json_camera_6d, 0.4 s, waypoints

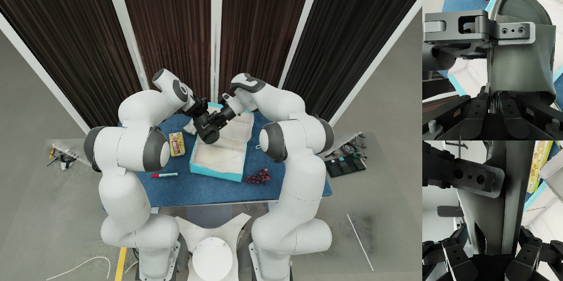R -19 -59 1153, -79 60 14, 39 30 87, 70. L -28 -136 1172, 58 41 71, -74 63 24, 7. Camera 1164, 0 -53 -85
{"right": {"position": [-0.019, -0.059, 1.153], "rotation": [-0.481, -0.742, 0.467, 0.387, 0.298, 0.873], "gripper": 0.070}, "left": {"position": [-0.028, -0.136, 1.172], "rotation": [0.350, 0.661, -0.664, -0.738, 0.631, 0.239], "gripper": 0.007}}

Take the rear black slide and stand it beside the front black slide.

{"right": {"position": [-0.016, -0.060, 1.156], "rotation": [-0.481, -0.742, 0.468, 0.395, 0.293, 0.871], "gripper": 0.070}, "left": {"position": [-0.031, -0.135, 1.176], "rotation": [0.356, 0.656, -0.666, -0.736, 0.636, 0.233], "gripper": 0.000}}
